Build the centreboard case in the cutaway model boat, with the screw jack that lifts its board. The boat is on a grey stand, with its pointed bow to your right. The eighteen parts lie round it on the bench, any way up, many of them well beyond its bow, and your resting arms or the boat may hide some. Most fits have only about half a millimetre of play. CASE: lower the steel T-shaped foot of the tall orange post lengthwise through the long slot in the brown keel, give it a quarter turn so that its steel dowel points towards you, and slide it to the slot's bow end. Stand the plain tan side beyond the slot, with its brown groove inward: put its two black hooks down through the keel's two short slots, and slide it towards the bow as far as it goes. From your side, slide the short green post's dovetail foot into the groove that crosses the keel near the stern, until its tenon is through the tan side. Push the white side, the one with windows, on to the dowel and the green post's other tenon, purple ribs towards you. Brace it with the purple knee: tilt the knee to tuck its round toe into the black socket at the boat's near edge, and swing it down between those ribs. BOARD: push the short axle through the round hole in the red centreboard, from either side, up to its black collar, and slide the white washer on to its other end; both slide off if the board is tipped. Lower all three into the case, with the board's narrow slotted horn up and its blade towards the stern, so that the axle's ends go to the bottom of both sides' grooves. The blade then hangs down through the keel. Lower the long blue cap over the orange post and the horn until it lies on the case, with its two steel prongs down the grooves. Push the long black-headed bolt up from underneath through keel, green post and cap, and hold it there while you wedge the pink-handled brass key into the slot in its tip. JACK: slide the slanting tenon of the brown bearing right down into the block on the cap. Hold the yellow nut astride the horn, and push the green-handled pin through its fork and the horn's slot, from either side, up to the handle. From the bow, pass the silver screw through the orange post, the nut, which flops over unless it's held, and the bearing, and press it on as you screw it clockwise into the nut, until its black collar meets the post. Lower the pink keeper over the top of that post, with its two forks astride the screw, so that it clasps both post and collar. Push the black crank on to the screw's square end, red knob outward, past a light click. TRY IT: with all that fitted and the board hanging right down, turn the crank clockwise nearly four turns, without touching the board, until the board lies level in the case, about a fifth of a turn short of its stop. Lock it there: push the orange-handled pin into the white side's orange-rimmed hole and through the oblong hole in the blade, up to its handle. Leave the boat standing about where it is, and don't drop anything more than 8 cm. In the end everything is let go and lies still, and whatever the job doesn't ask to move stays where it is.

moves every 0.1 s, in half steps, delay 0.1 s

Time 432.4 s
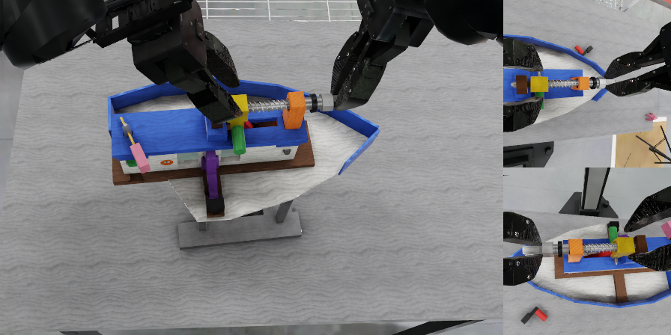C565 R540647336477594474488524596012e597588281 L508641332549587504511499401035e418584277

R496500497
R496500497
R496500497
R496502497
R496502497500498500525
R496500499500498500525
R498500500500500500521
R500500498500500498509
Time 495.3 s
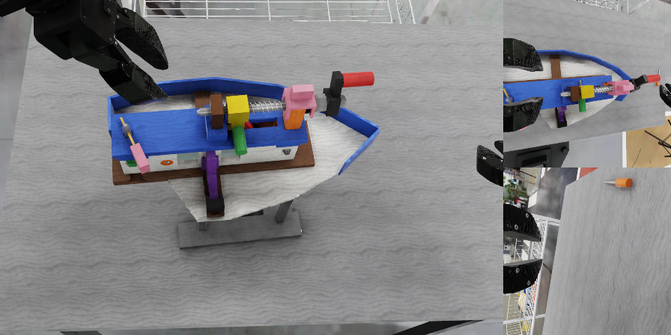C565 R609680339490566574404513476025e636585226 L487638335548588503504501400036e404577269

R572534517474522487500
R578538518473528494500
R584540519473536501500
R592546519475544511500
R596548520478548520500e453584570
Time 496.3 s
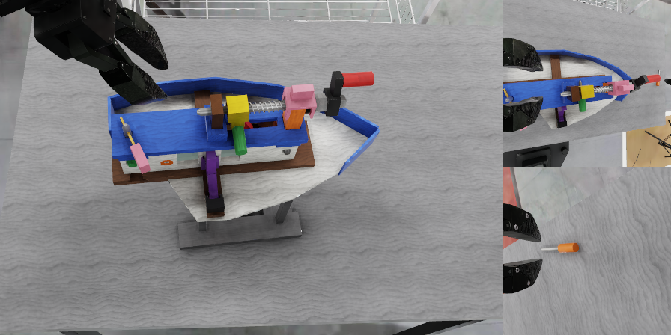C565 R646704347510591541403500523025e621614250 L487638335548588503504501400036e404577269

R499510504
hold
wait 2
R503516507502498500500
R506534511502496500500
R504546511
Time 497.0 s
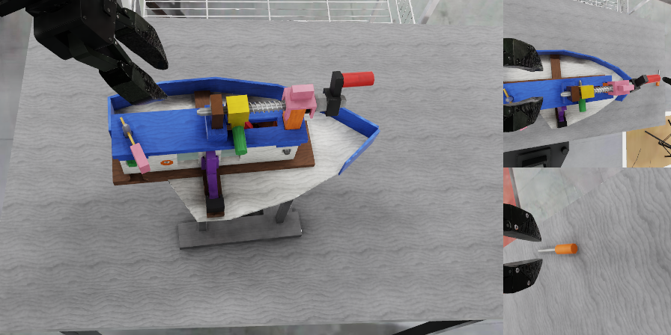C565 R647709349510591541403500523025e618616254 L487638335548588503504501400036e404577269

R503546515500498500500
R503536513
R504528509
R503514505
R500504500
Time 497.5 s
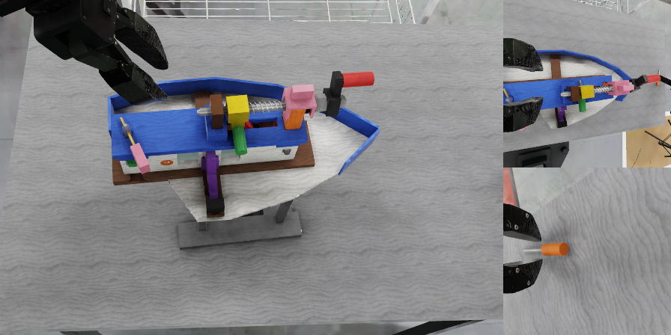C565 R648718352509590542402500522025e611618262 L487638335548588503504501400036e404577269

R500500500500500500475
R500500500500500500475
R500502500500500500483
R500502500500500500495
R498500500500500500495
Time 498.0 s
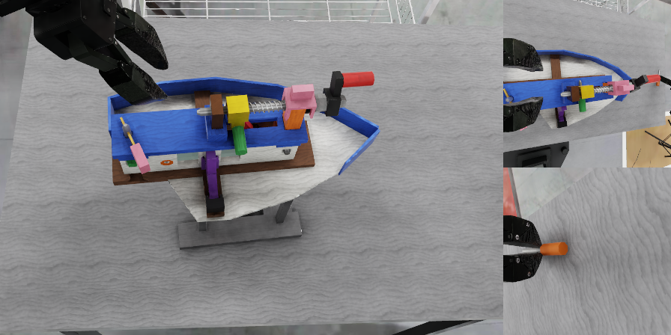C565 R648718352509590542403500522006e610618262 L487638335548588503504501400036e404577269

R496500501500498500494
R498490500
R500480498
R500466500
R496456501
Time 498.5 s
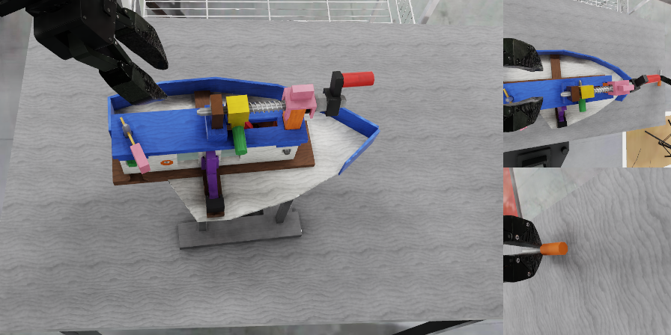C565 R648715352509590542402500522007e612617261 L487638335548588503504501400036e404577269

R497452504
R497452504
R495472503
R497488504
R496502499
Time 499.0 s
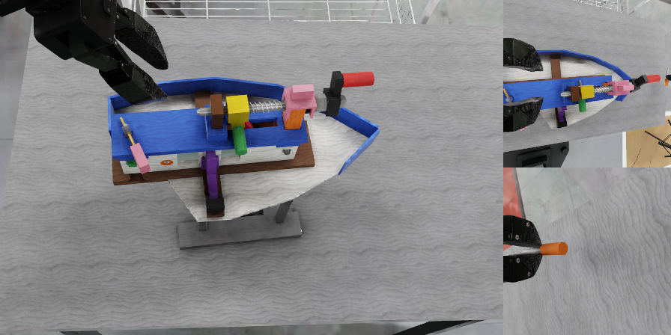C565 R648705352509590542402500522007e617614257 L487638335548588503504501400036e404577269

hold
hold
R479492492501494504494 L500500492500498492500
R460482486504488509494 L501502484499494485500
R443472480505480513494 L499506475498490479500
R426466475507474518494 L504506468499488473500
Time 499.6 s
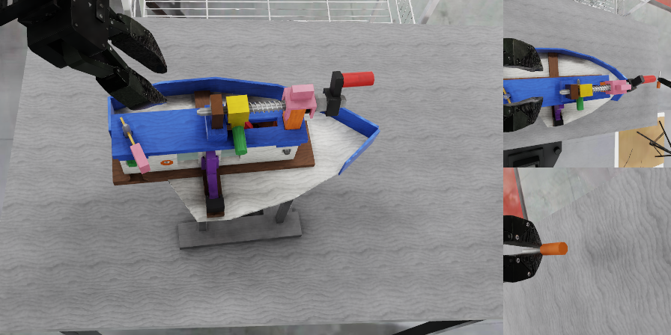C565 R643703350502590544401495516007e621613252 L487638333554584504508500400036e400580266

R410460469510470522494 L502508462501486467500
R405456466511468525494 L503510456499484465500
R401456464509470524494 L501510453497484463500
R401456464509472526494 L504510452497484463500
R401454466510472529494 L501512453499482463500
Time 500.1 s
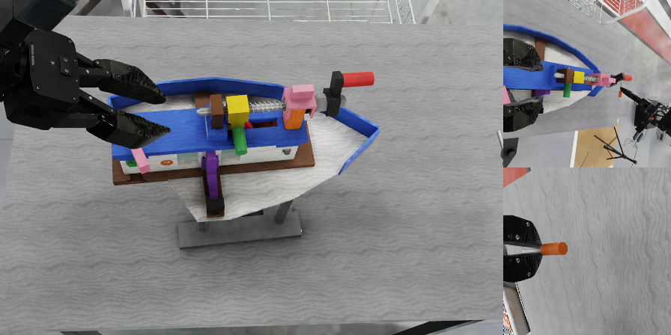C565 R619691342471583548404473489007e630606238 L488639323576564513521496402036e386591250

R405456464510474529494 L502514451499484463500
R405458464510476529494 L500514451497484463500
R404458462510478529494 L502514451497484463500
R404456462512480531494 L502518449495484464500e480524429
R402458460512480531494 L500520449495484464500e487524436
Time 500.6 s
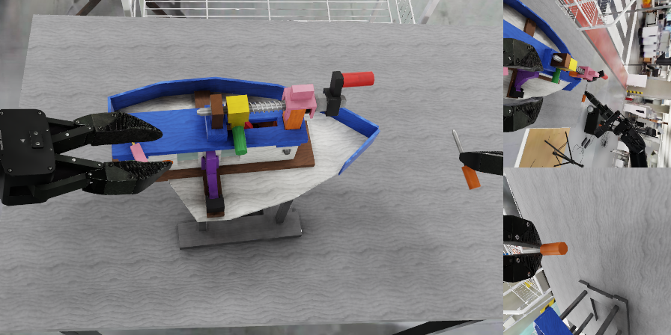C565 R594678334440565547420451466007e634597230 L489640313590535527532487406036e376598231

R403462456510482531494 L500516451495482462500
R401458457510484533494 L499518453495482462500
R400458459512486533494 L502522449495484464500
R400458459512486533494 L502520451495484464500
R401458457512488531494 L502520451495484464500
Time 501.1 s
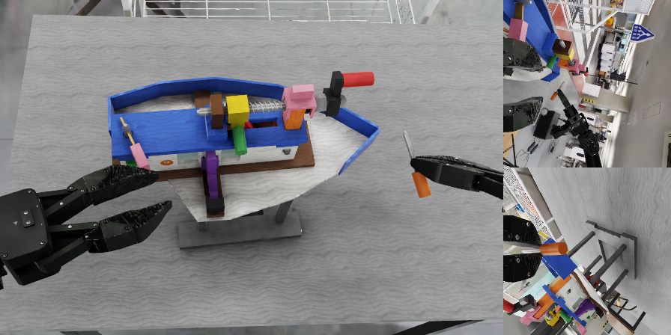C565 R569666325418538543443436448007e635592228 L489642302591503540540474412036e375606219

R400454459514492531494 L499522453495482464500
R399454457514492531494 L501520453495482462500
R397454456514492531494 L501520453495484462500
R399452457514494531494 L501520453497484465500
R399452457516496532494 L501518453497484465500
